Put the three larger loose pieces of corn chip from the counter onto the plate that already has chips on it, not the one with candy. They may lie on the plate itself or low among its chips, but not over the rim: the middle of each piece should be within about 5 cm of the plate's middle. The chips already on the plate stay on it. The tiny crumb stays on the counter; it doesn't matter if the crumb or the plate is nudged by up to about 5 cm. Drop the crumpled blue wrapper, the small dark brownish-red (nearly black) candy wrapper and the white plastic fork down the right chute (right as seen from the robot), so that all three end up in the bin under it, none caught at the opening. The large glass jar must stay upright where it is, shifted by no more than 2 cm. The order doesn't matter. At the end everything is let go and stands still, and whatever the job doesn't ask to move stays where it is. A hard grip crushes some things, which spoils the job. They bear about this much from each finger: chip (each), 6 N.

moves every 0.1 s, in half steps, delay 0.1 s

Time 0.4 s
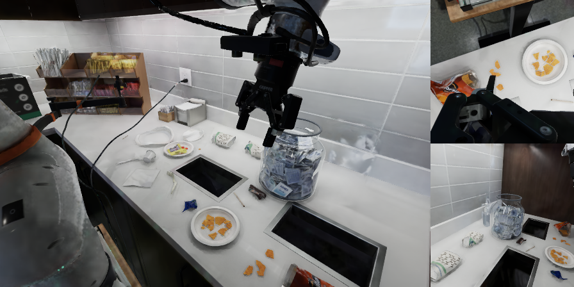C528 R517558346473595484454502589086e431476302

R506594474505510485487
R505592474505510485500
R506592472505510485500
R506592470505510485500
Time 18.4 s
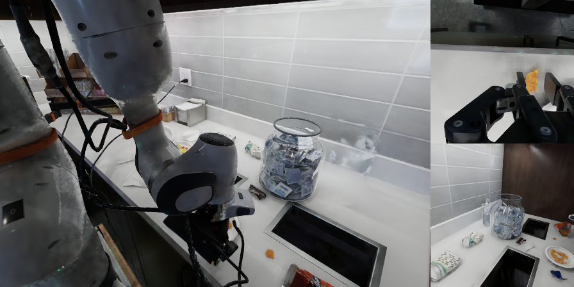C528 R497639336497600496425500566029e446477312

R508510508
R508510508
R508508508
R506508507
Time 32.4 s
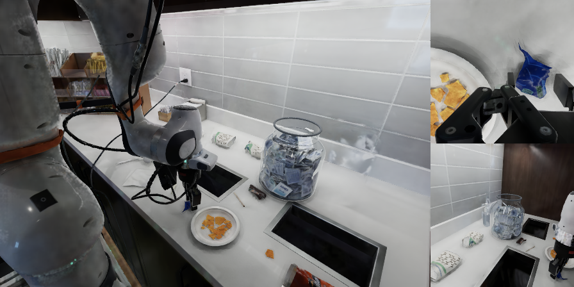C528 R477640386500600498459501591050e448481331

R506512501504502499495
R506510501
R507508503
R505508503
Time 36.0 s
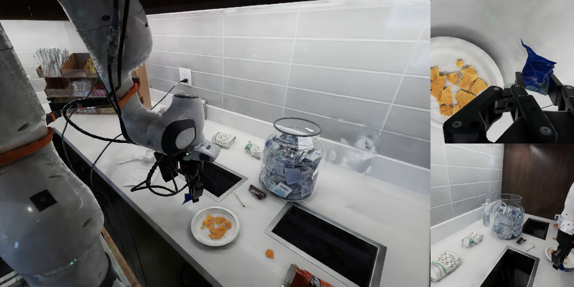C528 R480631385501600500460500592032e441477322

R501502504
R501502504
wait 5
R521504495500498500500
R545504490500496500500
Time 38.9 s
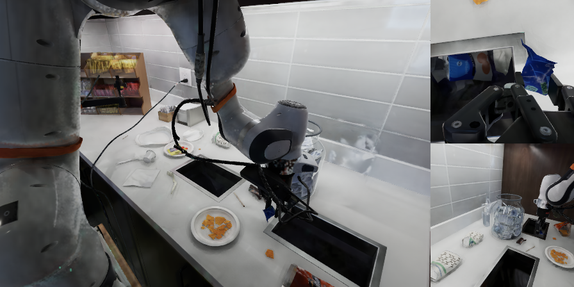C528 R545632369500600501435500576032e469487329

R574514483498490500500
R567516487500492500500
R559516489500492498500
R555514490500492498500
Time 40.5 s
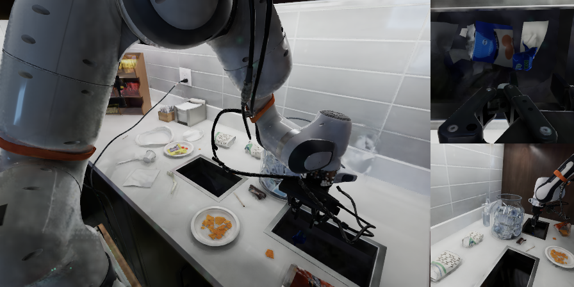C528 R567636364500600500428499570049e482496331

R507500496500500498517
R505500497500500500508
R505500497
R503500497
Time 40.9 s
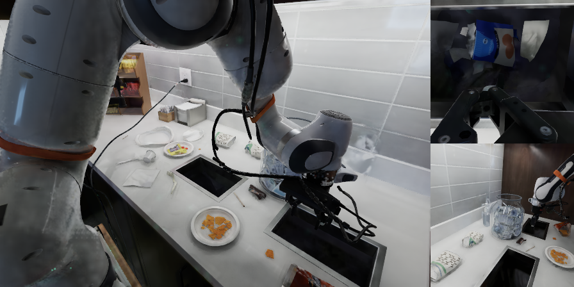C528 R567636364500600501428500569071e482496331

hold
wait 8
R490488508500500498500
R481476515501500496500
R458474532505500493518
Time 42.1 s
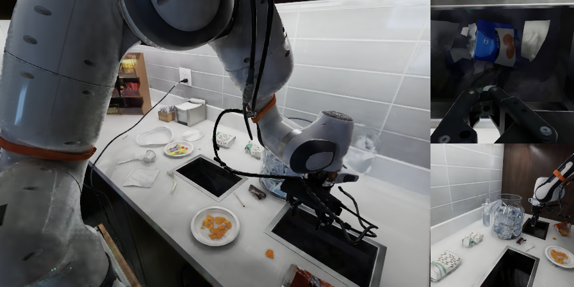C528 R567636364500600500428499569071e482496331

R438474543508500490518
R421478550511502487515
R411482553511504487505
R409484553513506485500
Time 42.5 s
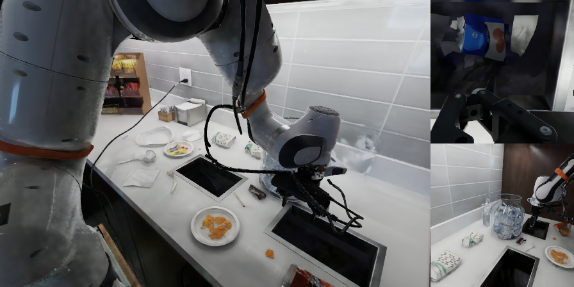C528 R562634371502600504426499568088e478494331

R412484555513506485500
R415484558513506485500
R419482559513506485500
R426482564513506485500
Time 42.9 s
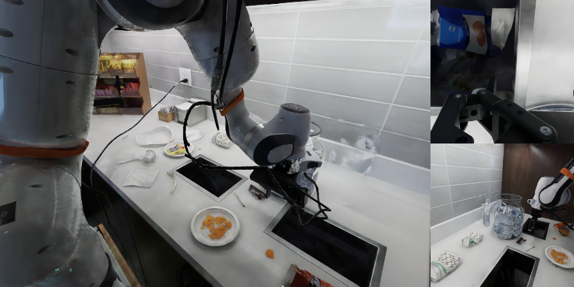C528 R551634380507599509426499568088e473491332

R432482564513506485500
R449482546511504487500
R456484543510504490500
R465484536510506490500
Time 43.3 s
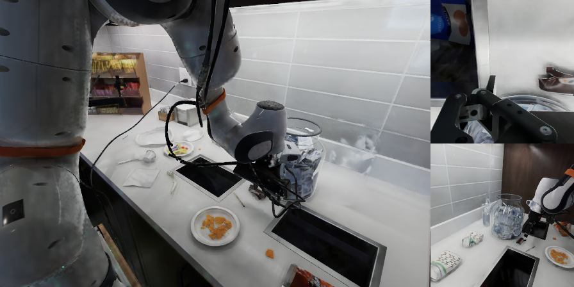C528 R543633390512598514426500568088e469489334

R469484536510506490500
R469486534508506492500
R472486529508504492500
R475488524506504492500
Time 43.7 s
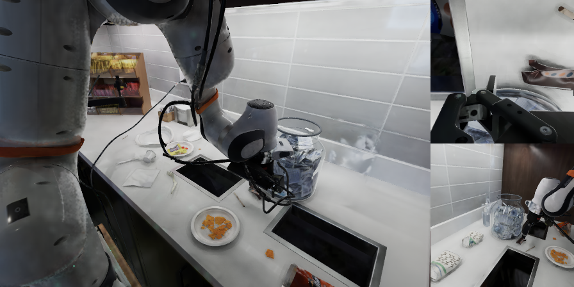C528 R540633395515598516427500568088e468489336

R478488521506504492500
R480488519507504494500
R482490518506504492500
R481490517506504492500
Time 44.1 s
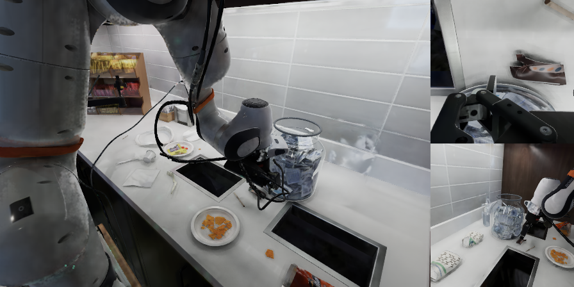C528 R538632399516597518427500568088e467489337

R483492514505504495500
R485492507505504495500
R488492503503504495500
R490492500503504495500
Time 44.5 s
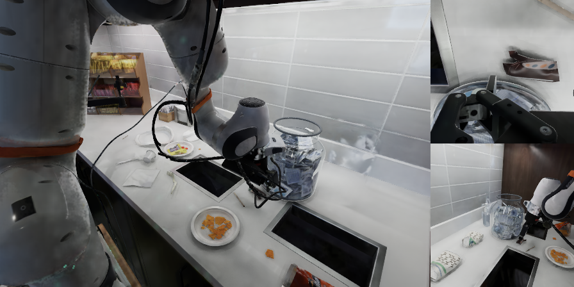C528 R537632401517597519427500568088e466489337

R490492500503504495500
R492492500503504495500
R491494498
R493494495
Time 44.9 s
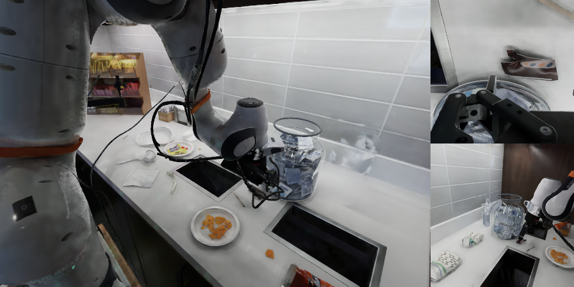C528 R537632401518596520428499569088e466489337

R495494495
R499494496
R500496498
hold
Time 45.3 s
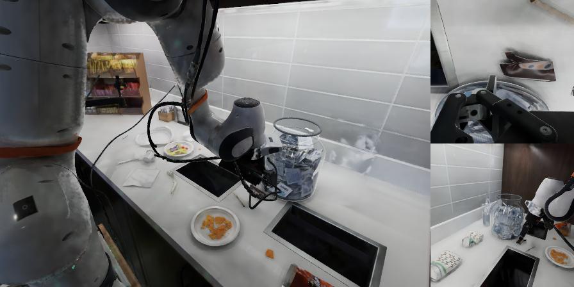C528 R536631401519596520428500570088e465488337

hold
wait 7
R504514501500488502500
R506524501498476502500
R509534502498466502500
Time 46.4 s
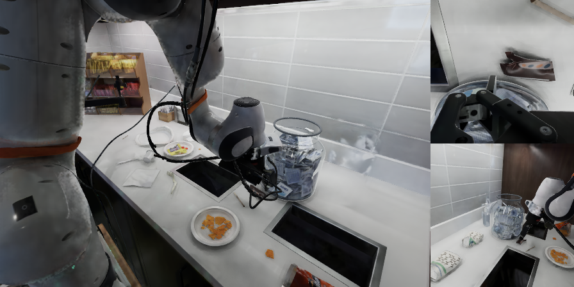C528 R535631401519596520427500568088e466488336

R515540501498462502500
R516542507500472502500
R517538511500482502500
R513534513502490502500
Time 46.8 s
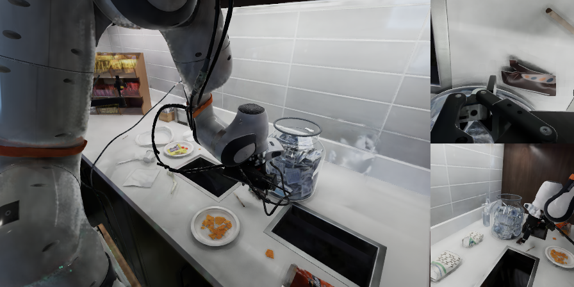C528 R535636399515597520417501556088e470490335

R512526516502494500500
R512522516
R513522513
R513516513
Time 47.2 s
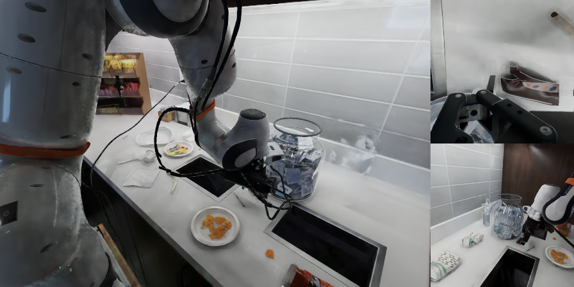C528 R535640399514597520417500555088e473492337

R513516513
R513514513
R513512511
R510512510
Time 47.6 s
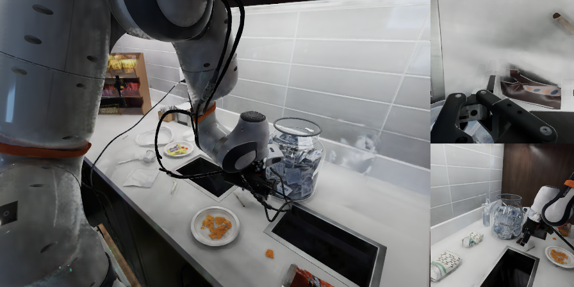C528 R535641399514597520417500555088e474493337

R510510510
R510508510
R510506510
R510504510
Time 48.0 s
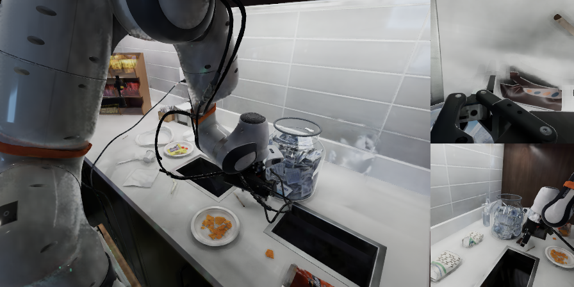C528 R535642399514597520416500555088e474494338

R510504510
R508504506
R505502505
R503502503
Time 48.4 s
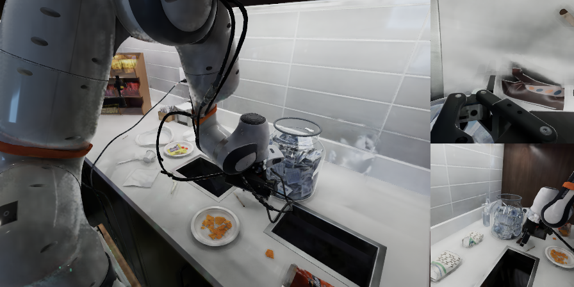C528 R536642400515597521415501553088e475494338

R503502503
R503502503
R503502503
R503502503
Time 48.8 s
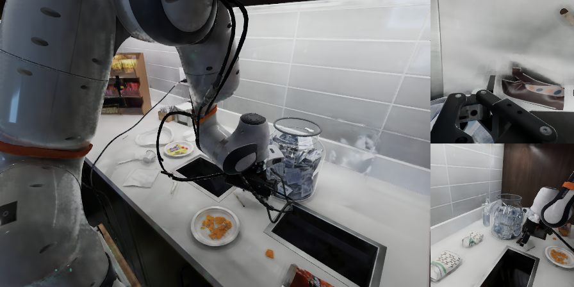C528 R536642400515597521415501553088e475494338

R503502503
R503502503
R503502503
R502502502
R502502502
R505502503500500502489
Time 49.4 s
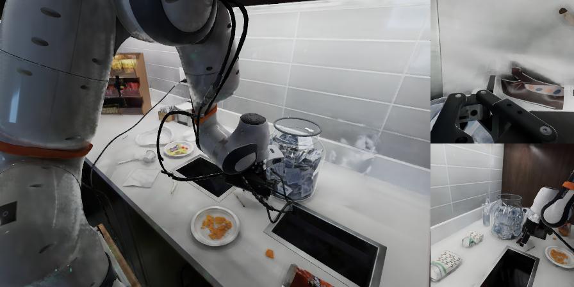C528 R536642400514597522415501553088e475494338

R505502503500500502489
R505502503500500502482
R505502503500502502490
R505502503500502502492
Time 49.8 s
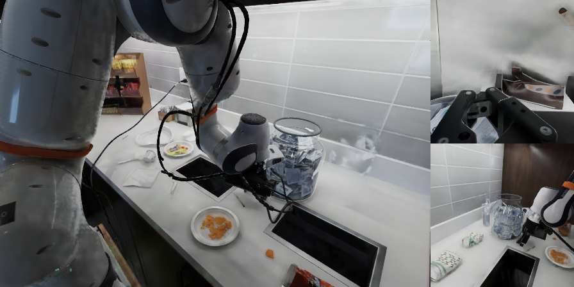C528 R536642401514596522415500553071e475494338

R502506500
R502506498
R502506498
R502506498
R502506498
R502506498
R503506497
R502498498
R502492498
R500472492
R497454484
R492438475
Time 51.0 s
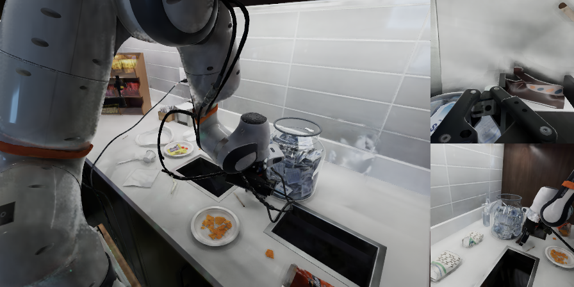C528 R537641401514596523415500553068e475494337

R484426465
R478438466
R472454467
R469472470
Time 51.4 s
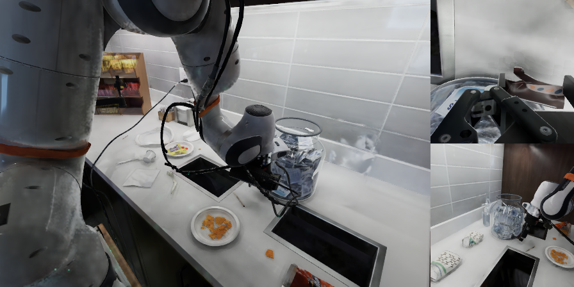C528 R539635401515596524416500554068e473491334

R469482472
R472486474
R477484479
R486484485
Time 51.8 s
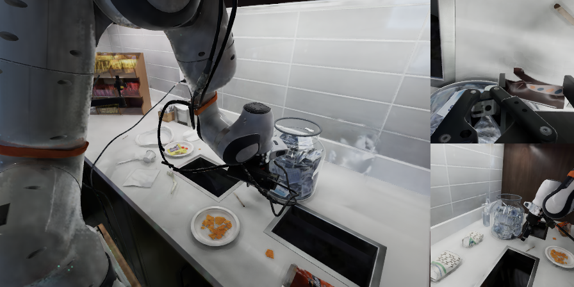C528 R537634399514596523416499554068e471489333

R492488492
R498494498
hold
R503504503
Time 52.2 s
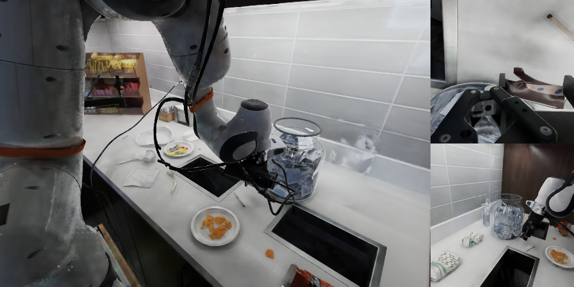C528 R535631397514597522416500554068e468487331

R505506503
R505506503
R503506503
R503506505
R503506505
R503504505
R503504505
R505502505
R505500505
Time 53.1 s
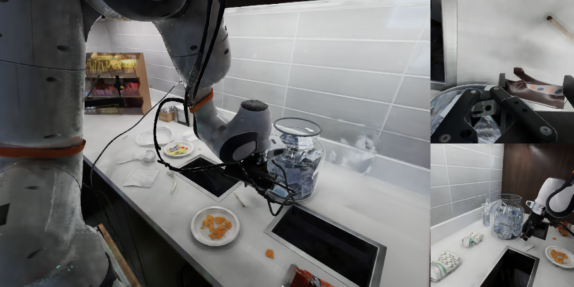C528 R535632397513597522416500554068e468488331

R505500505
R503500503
hold
hold
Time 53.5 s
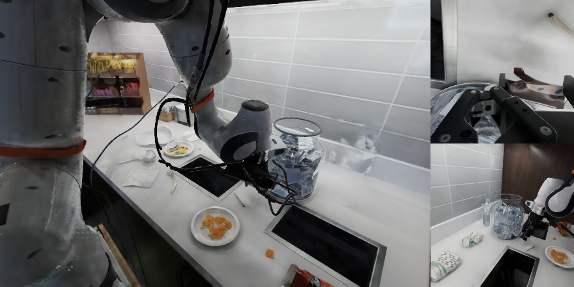C528 R535632397513597522416499554068e469488331

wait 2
R510492488498496500500
R519484477496494501500
R535484455492488502500
R546486439489484505500
R553488425487480505500
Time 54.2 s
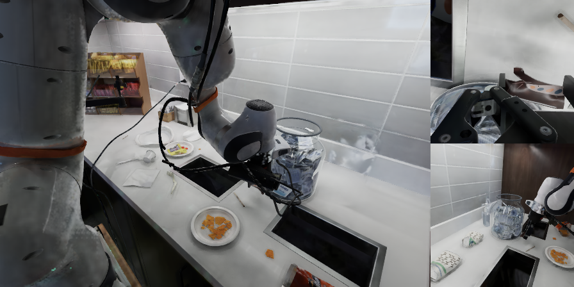C528 R538631395512597521415500552068e469488330

R554490420485478505500
R556492420484476503500
R556494420482476504500
R556498422483476506500
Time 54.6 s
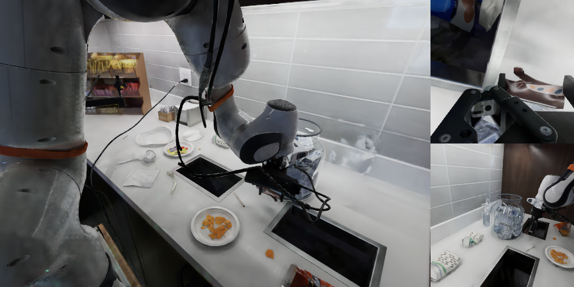C528 R547630384508598516411500545068e472488327

R556504422483476506500
R559512423483476506500
R557518426483476506500
R543518445487480505500
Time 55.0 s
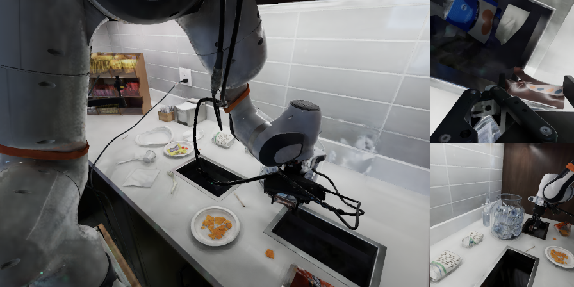C528 R554630373505599511407500536068e474489325

R538520450488482503500
R533520456488484503500
R531518456488484503500
R528514459488486503500
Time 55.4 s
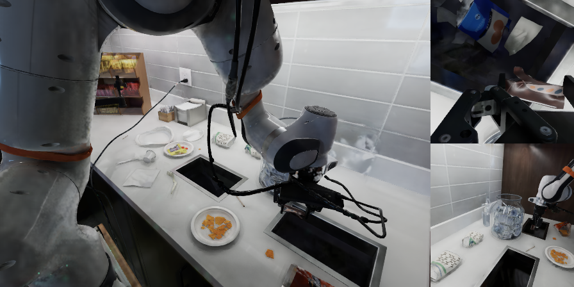C528 R560633367503600507405500530068e478491324

R527512463488488503500
R521510467490488502500
R520508469490490502500
R518508469492490502500
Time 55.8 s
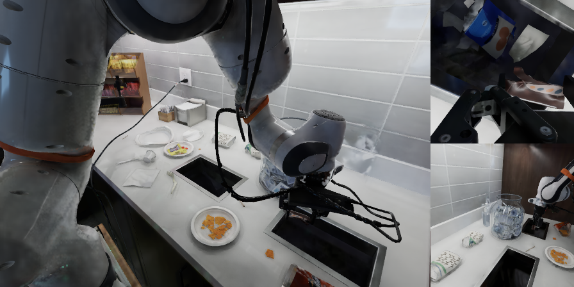C528 R563635364501600504404500527068e481493324

R516508470492490502500
R516508470492490502500
R513506475492492502500
R509502477492492502520
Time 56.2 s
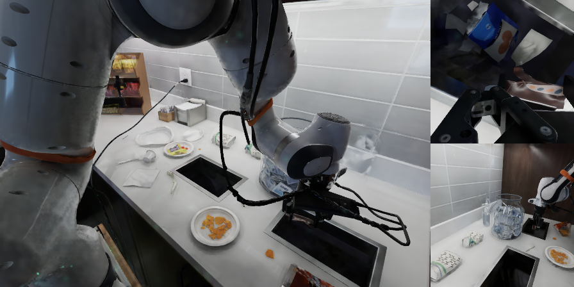C528 R565636362501600503403500524068e482494324

R506500482492494502520
R504500483494494501517
R504500483494494501508
R504500483494494501500
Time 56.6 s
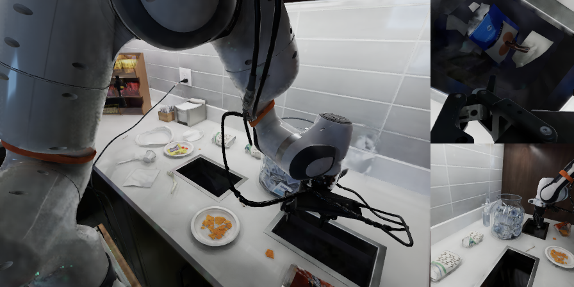C528 R565636361500600502403500524088e483495324

R505500487496496501500
R504500491
R501500496
hold
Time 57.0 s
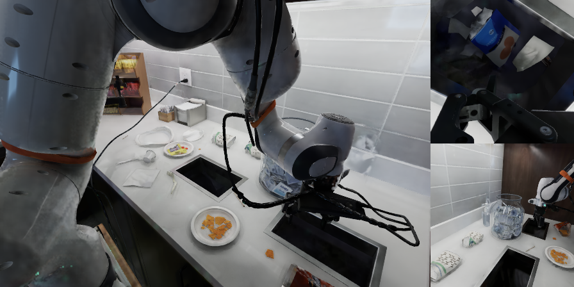C528 R566636359500600501402500522088e483495324

hold
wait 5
R488488494500494500500
R479476488500490500500
R456476475500480500500
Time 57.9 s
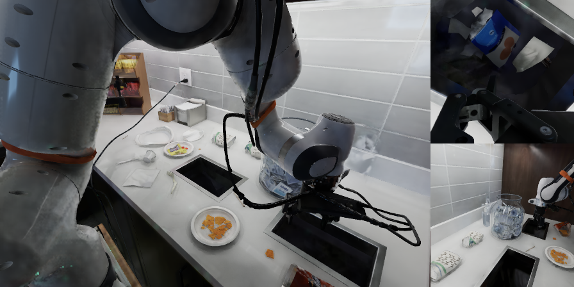C528 R566636359500600500402500520088e483495323

R432476464500472500500
R412480454500466498484
R405480450500462498484
R403482450501460496487
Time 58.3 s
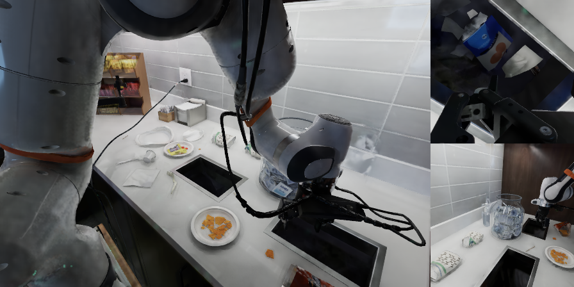C528 R559635354497600499400498506080e480492321

R408482453503462493500
R429482467503472493500
R436484469503476493482
R445484473503478493482
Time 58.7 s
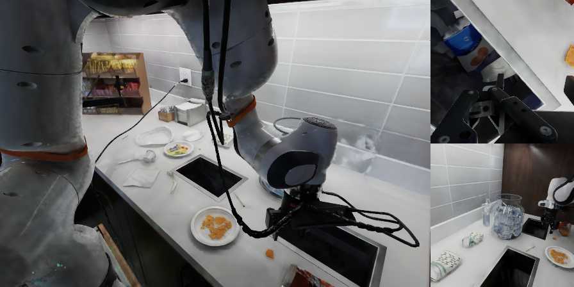C528 R548635348497600499401497489070e473487318

R450486476503480493485
R454486479503482493495
R461488482505486493500
R466488485505488493500
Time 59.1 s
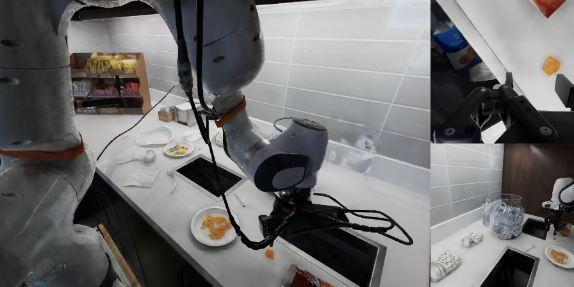C528 R542634345497600498402497478053e469485317

R471488488505490493500
R471488490505492493500
R474488492505494493500
R474488492505494495500
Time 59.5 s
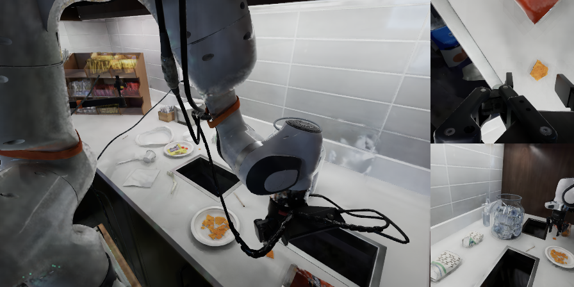C528 R539634342497600498404497472053e466483316

R478488495505496495500
R484488500505498495500
R488490503505502493500
R491490504505502493500
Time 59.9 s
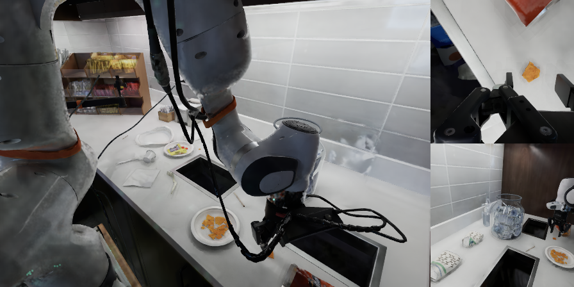C528 R537634341497600498405497469053e465483316

R493492504505502495500
R493492504505502495500
R492492502503502495500
R494494499
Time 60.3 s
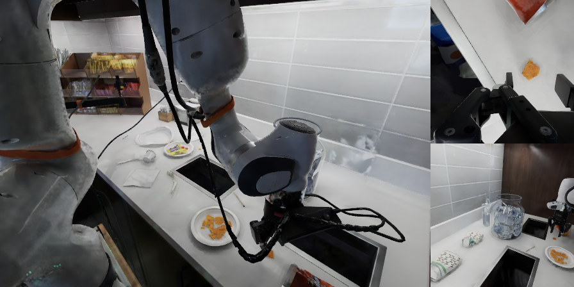C528 R536633342499600499405499469053e464482316

R496496499
hold
hold
hold
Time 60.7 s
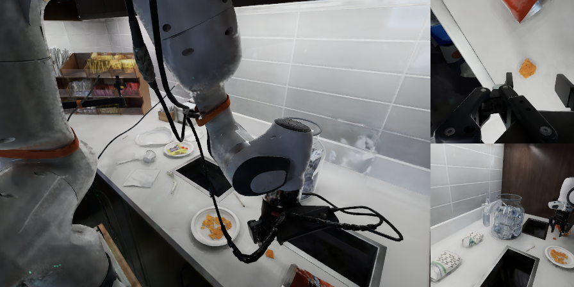C528 R535632341500600500405500469053e462481316

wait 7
R505512503
R507522503
R509530502
R511534502500498500500
R513530501
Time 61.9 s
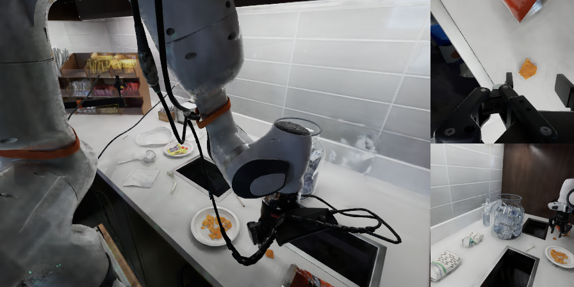C528 R535635342500600500405500470053e464482316

R512526499
R512524497
R511520495
R511518493
